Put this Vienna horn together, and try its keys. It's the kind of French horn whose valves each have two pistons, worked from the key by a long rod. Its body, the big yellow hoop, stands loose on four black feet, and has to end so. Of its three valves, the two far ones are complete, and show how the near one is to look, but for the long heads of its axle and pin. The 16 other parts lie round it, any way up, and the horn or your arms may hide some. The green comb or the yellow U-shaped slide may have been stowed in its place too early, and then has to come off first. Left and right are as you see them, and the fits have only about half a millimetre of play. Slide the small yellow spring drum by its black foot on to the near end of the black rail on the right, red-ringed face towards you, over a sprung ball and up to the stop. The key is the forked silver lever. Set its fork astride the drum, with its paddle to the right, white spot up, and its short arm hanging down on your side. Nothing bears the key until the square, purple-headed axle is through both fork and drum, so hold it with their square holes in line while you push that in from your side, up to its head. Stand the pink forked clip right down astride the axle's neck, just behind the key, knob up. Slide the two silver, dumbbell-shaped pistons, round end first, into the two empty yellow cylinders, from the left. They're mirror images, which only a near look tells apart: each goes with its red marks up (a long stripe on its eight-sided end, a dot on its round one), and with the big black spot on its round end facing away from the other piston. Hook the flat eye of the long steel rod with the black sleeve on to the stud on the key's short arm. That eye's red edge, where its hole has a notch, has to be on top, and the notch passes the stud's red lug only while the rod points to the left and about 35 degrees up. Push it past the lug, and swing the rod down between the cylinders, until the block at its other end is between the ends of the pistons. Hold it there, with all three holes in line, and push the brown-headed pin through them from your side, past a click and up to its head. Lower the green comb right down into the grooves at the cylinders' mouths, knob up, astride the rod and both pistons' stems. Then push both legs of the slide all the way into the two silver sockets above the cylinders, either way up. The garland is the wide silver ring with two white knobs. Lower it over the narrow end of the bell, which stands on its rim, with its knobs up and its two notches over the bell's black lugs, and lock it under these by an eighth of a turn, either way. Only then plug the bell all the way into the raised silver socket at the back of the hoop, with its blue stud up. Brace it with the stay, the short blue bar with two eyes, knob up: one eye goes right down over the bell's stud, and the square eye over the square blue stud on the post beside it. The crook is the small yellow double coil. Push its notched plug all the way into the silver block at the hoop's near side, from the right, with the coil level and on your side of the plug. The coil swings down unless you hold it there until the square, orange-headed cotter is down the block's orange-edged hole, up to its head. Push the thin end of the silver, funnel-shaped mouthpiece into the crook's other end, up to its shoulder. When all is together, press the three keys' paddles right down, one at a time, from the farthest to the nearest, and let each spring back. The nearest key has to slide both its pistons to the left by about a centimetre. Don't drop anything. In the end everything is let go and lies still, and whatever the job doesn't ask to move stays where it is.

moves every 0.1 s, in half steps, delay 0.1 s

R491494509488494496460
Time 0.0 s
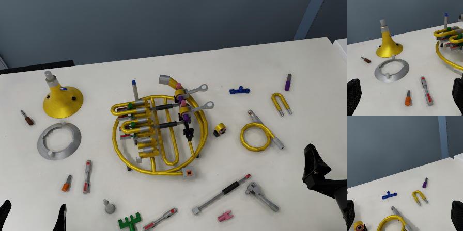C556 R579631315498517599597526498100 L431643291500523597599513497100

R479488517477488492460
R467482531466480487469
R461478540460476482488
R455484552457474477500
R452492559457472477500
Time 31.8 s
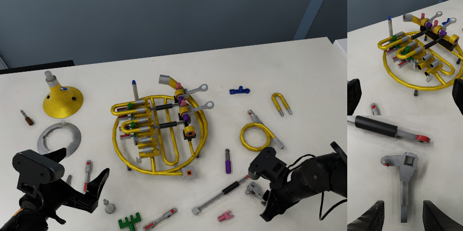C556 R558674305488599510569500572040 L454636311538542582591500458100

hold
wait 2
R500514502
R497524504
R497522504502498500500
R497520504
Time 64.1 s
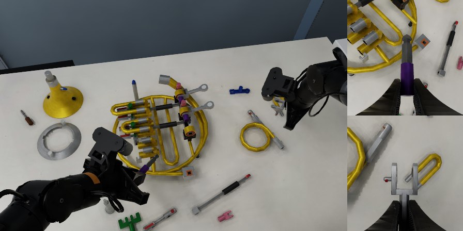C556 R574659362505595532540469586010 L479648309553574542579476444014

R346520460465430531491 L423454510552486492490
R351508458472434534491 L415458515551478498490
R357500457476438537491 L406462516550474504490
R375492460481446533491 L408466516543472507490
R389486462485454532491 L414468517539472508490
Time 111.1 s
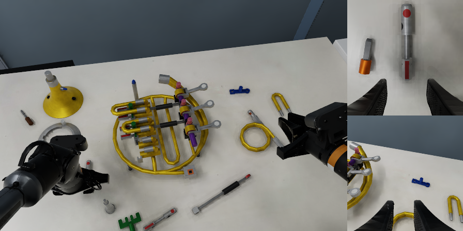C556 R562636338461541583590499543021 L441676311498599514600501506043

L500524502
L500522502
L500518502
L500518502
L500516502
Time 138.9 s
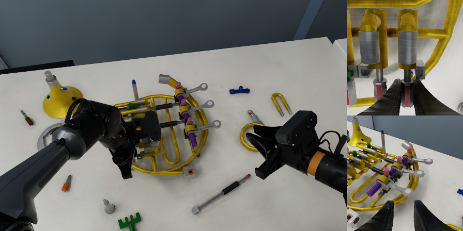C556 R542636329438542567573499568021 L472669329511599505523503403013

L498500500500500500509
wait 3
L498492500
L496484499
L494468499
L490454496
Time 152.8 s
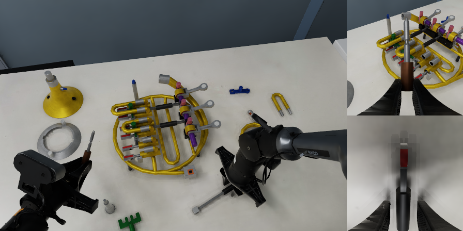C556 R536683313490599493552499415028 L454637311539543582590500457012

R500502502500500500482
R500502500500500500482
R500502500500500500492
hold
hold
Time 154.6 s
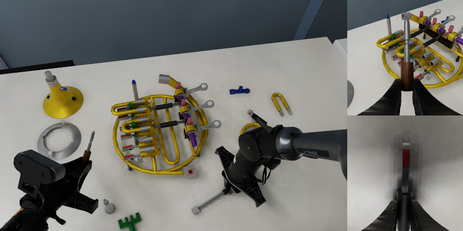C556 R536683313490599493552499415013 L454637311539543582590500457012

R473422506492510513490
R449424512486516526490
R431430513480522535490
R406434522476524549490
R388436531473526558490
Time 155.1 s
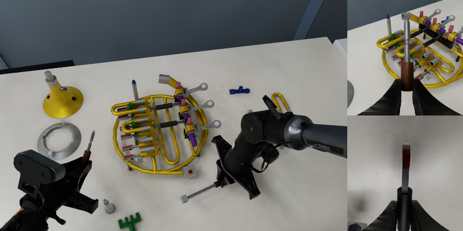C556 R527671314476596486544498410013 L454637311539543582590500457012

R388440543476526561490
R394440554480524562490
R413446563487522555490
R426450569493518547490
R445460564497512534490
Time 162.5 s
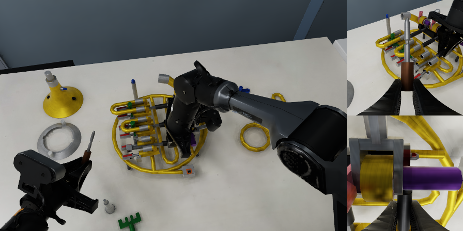C556 R497668339479598495522500402013 L454637311539543582590500457012

R504506499502500486490
R504504499502500490490
R504502499
R502502498
hold
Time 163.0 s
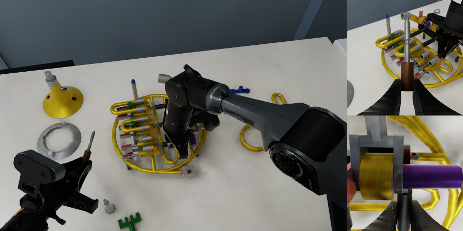C556 R497669339486599497522500403013 L454637311539543582590500457012

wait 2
L510516498489498494490
L521534495476498486490
L528548492465496480490
L528558490457494479490
L528560488455490479490
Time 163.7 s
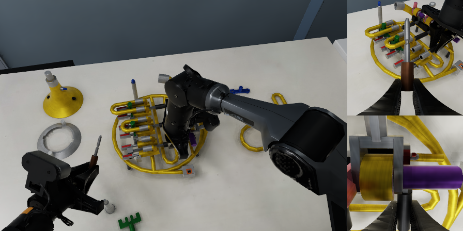C556 R497669339487599497522500403013 L458642310543550576590487458012

L528560486456486481490
L526556488458484483490
L522552489462482486490
L521546493465480488490
L521544493467480491490
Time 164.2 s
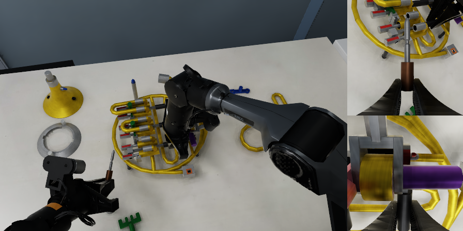C556 R497669339487599497522500403013 L464654306545566560589463474012

L523540496471478491490
L525536498475476492490
L530532501477476492490
L532530503481476491490
L538528504483476491490
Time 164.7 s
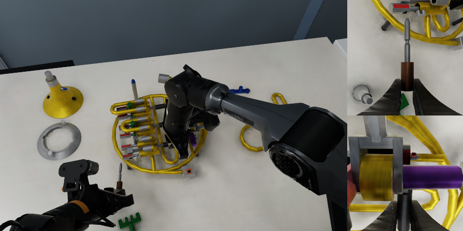C556 R497669339487599497522500403013 L469664303540577549589455499012

L543528507483476489490
L539522522487478490490
L533518536491480493490
L520508542499490496490
L510502540
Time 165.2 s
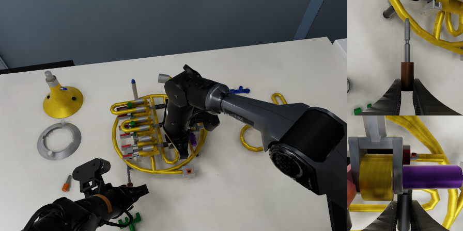C556 R497669339487599497522500403013 L475670306535582546586452520012

L506496529
L505496517
L506496511
L505498509
L505498509
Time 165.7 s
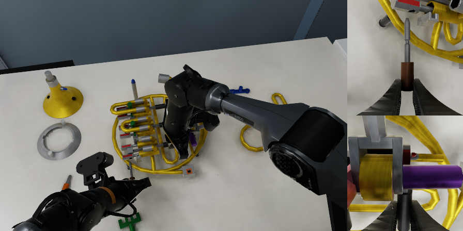C556 R497669339487599497522500403013 L475670309535582546586453519012

L505496507
L505496507
L503498505
hold
hold
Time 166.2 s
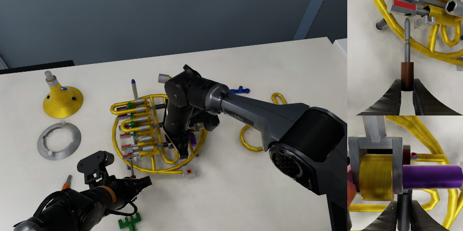C556 R497669339487599497522500403013 L476670310536581547586452518012

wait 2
L502500500
L504500501
L501498504
L497498508
L497500508
L497502508500498500490
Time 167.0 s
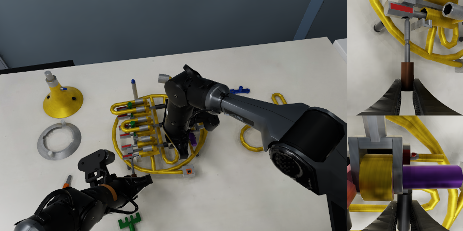C556 R497669339487599497522500403013 L476669311536580547585451518012

L497502504
hold
hold
hold
hold
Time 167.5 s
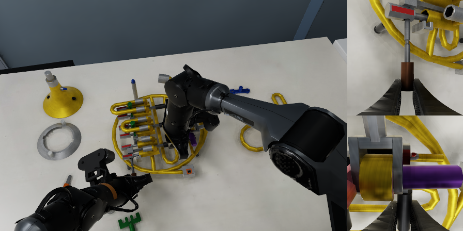C556 R497669339487599497522500403013 L476670311536581547585451519012

hold
L497500504
L497500506
L496500510
L498500510
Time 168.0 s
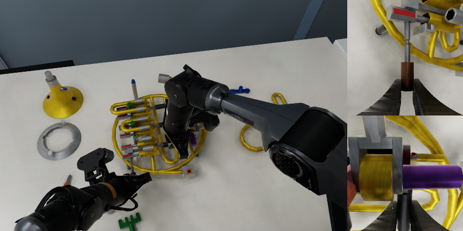C556 R497669339487599497522500403013 L476670312535580548585451519012

L498500510
L499500508
L499500506
hold
hold
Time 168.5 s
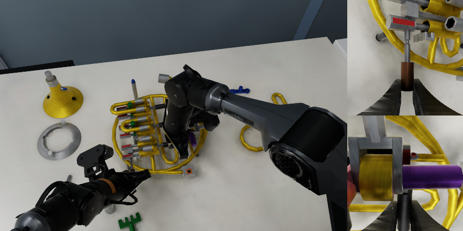C556 R497669339487599497522500403013 L475670314535580548585451519012

hold
hold
L502500498
L504500501
L501500504
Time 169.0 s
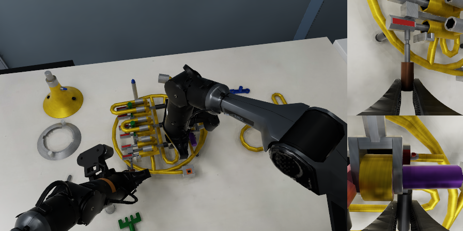C556 R497669339487599497522500403013 L475670314536580548585451519012

L499500506
L499500504
hold
hold
hold
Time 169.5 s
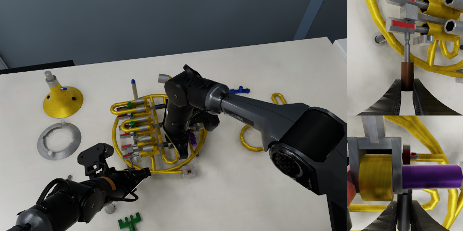C556 R497669339487599497522500402013 L475670315536581547585451519012

hold
L500498500
L499498504
L497498506
L496498510
L496498514
L498498514
L498498514
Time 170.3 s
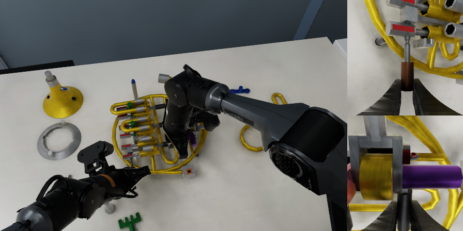C556 R497669339487599497522500402013 L475670316536581547585451519012

L498498510
L499498506
hold
hold
hold
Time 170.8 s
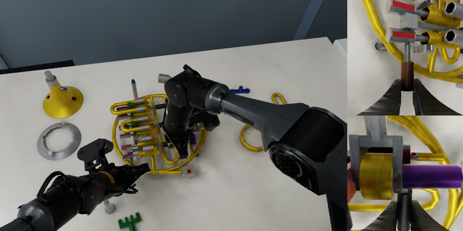C556 R497669339487599497522500402013 L475670317536581547585451519012

hold
hold
R498500500
R498500500500500500514
R498500500500500500511
R498500500500500500508
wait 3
R500490502
R502482502
R504466503
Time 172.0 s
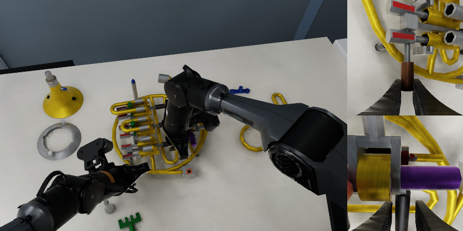C556 R497669338487599496523499403024 L475669317536581547585451519012

R505450505
R505456505
R505468507
R503482509
R503486509
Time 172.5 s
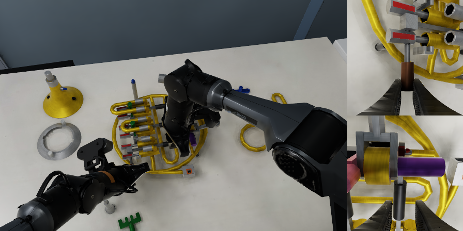C556 R497664338488599496524499403024 L475669317536581547585451519012

R503486509
R505488509
R503490507
R501492504
R500496502
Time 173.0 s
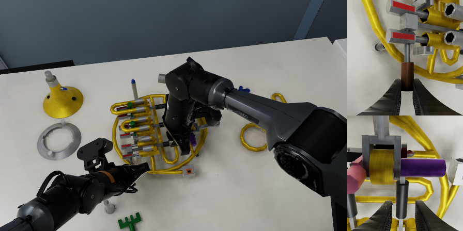C556 R498663339487599496523499403024 L475669317536581547585451519012

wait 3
L500500498
L502500498500500502490
L500500500
L497500504
L497500506
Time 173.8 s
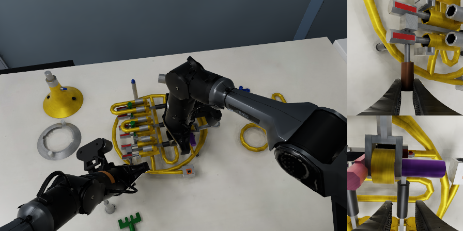C556 R498663339487599497523500403024 L474669317535581547585451520012

L499500508
L501500506
L501500504
hold
hold
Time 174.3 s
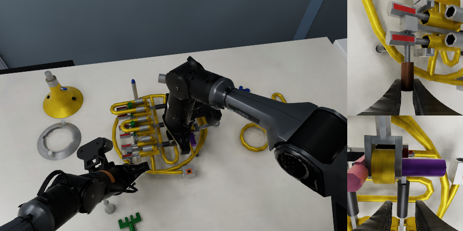C556 R498663339487599497523500403024 L474670318535581547585452519012

hold
hold
hold
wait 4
L498500502
L497500506
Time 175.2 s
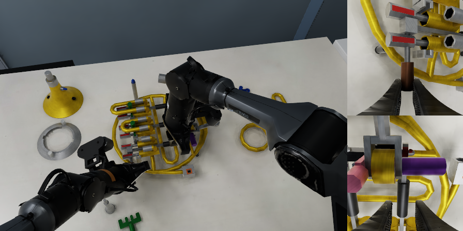C556 R498663339487599497523500403024 L474669318535581547586452519012

L496500510
L496500512
L496500514
L496500515
L496500514
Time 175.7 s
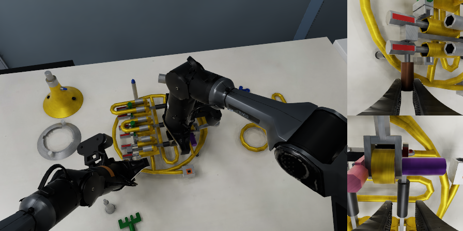C556 R498663339487599497523500403024 L474669320535581547586452519012

L498500512
L499500506
hold
hold
hold
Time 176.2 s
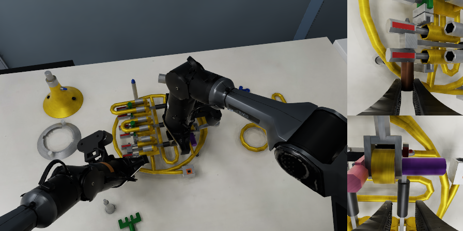C556 R498663339487599497523500403024 L474669322535581547586452519012

hold
L500500500
L500500500498500500514
L500500500498500500511
L500500500500500500508
L499506494
L499508492
L499506492
L496500489
L490492486
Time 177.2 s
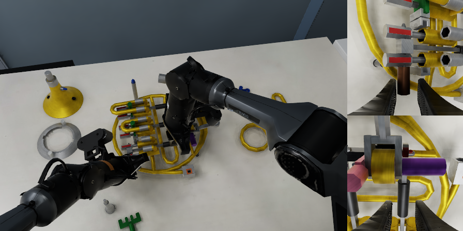C556 R498663339487599497523500403024 L474669323535581547585451519023

L485476479
L482464475
L485472481
L490486486
L495496491
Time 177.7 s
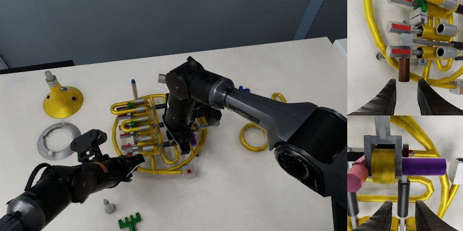C556 R498663339487599497523500403024 L472664320536581547585451519023

L497498495
L497498495
L497498495
L497498495
hold
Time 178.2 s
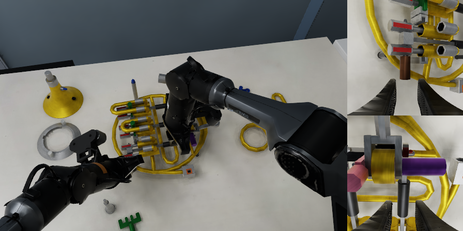C556 R498663339487599497523500403024 L472664319536581547585451519023

hold
hold
hold
R499488480500494498500 L510496485499512506519
R498476459503486496500 L521494471498524512519
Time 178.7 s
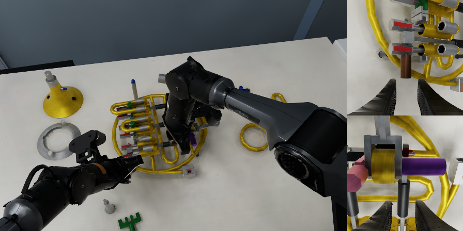C556 R498662339487599497523500403024 L471664319535581547586452519027

R521462447510472489500 L528500454497542520510
R542454438517462482500 L535508445498554526500
R583448462531454472500 L532516436499566534500
R609446489541448468500 L529522432500572538500
R622444525554448468500 L519526430501576543500
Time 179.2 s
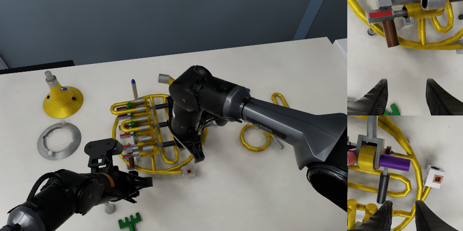C556 R505652331494600508542510410024 L476666309534588533594466492041

R620444549561446471500 L513530429501578543500
R608444561565446474500 L504532434501578545500
R603444567567446476500 L498530437501578545500
R591444563565444474500 L491530444501578545500
R582444557563442471500 L486530447501576547500
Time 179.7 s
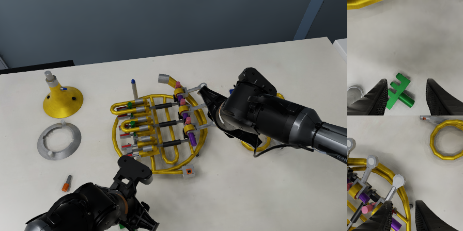C556 R529640340501587548573533439024 L478671295521596519582493444041

R568450541560440469500 L483528453503576547500
R558456529558438469500 L480528458502576549500
R541472508550434467500 L479526466502576549500
R528484492546430465500 L476524470502576549500
R511504467538426461500 L477520476505576547500
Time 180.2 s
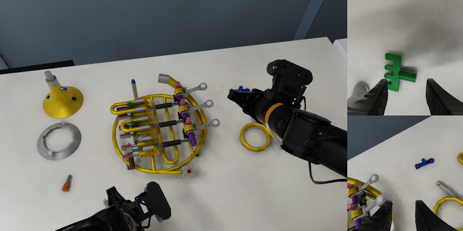C556 R544630348488562577594533488024 L475675287499599516541515410041

R502520452533422461500 L477516480507576548500
R492530438530422462500 L480512487506576550500
R485532431532424465500 L481510491508576550500
R477532430530430474500 L484508498508576550500
R472530431527434480500 L488506500510576550500
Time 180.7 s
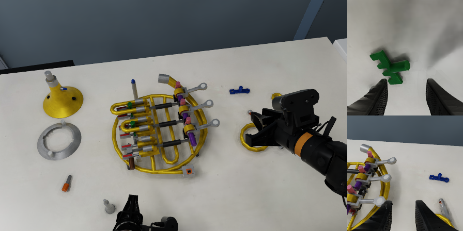C556 R546634338461550578591507541024 L472677284481594527484525404041

R472520447517448497500 L493504503510576550500
R474512459509456506500 L497502506512574551500
R482506475505472507500 L503502507512574551500
R486506486501484504500 L507502507513572549500
R491512493498492500500 L509504506511566544500
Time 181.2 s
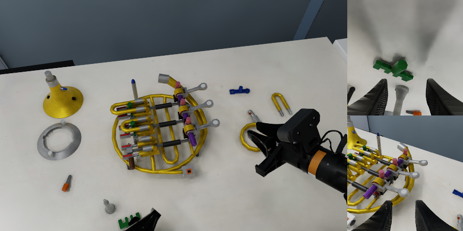C556 R542635330440541569575499566024 L472677285472584548432518429041

R497514495 L512506504510560540500
R497512495 L510512502507548533500
R497512495 L509520497505542531500
R497510495 L503516496503526521500
R498506498 L500512498500514512500
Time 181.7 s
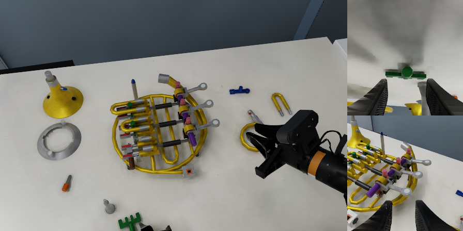C556 R542636329439541567574499568024 L474679285475575562409504458041

L498508498499506508500
L498506498499504506500
L496506497499504506500
L498506498499504506500
L498506498499504504500
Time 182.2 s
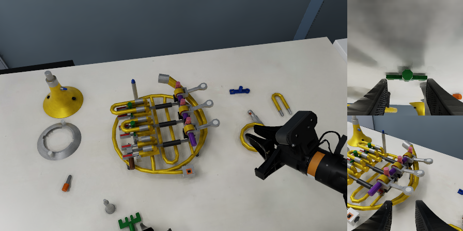C556 R542636329438542567573499568024 L475679285475574562408502461041

L498504498
hold
hold
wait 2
L499504506
L496508510
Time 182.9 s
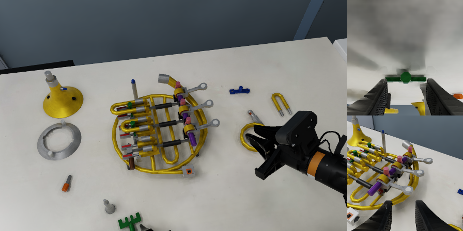C556 R542636329438542567573499568024 L474680285475574563407500463041

L496510514
L494510513502496500500
L494510513502496500486
L494510513502496498486
L494508511500496498492
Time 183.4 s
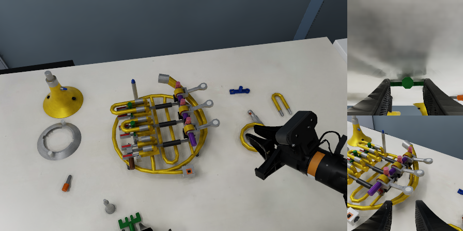C556 R542636329438542567573499568024 L474682287475573563407499464032

L497504508
L497502506
L497500504
hold
hold
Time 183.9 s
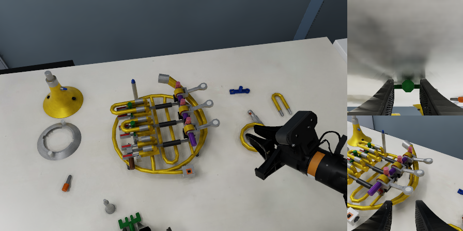C556 R542636329438542567573499568024 L474683288475573563407499464027

L498500502500498498482
L500500502500498498482
L500500500500500500491
hold
hold
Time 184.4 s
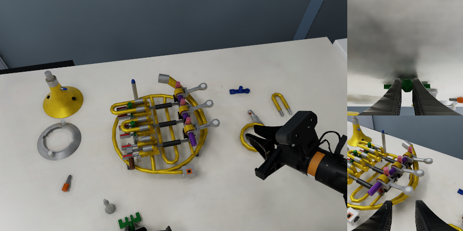C556 R542636329438542567573499568024 L474683288474573563407500463012

hold
L500500500500500500489
L500500500500500500489
L500500500500500500490
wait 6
L500478500
L500456498
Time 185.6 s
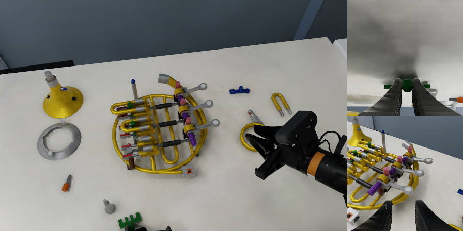C556 R542636329438542567573499568024 L474683288475573563407500463011

L514424512500494490490
L526404526499484482490
L528390543492470470490
L518386551487460464490
L503388555481452456490
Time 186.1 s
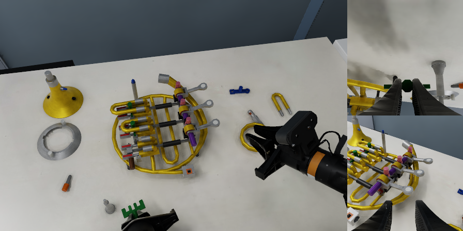C556 R542636329438542567573499568024 L478667293477577559412510454011

L496390554473450451490
L494402552470452447490
L495410548468456444490
L501424547469458438490
L507434546469460437490
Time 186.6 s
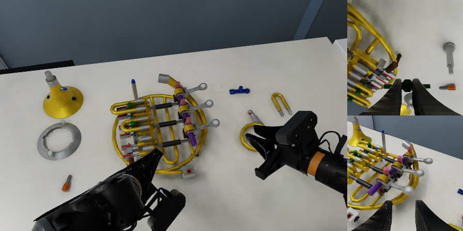C556 R542636329438542567573499568024 L476648306489592537440524423011

L512448552470462431490
L519460562471462429490
L517478572471462427490
L518490578473460427490
L512504581475458429490
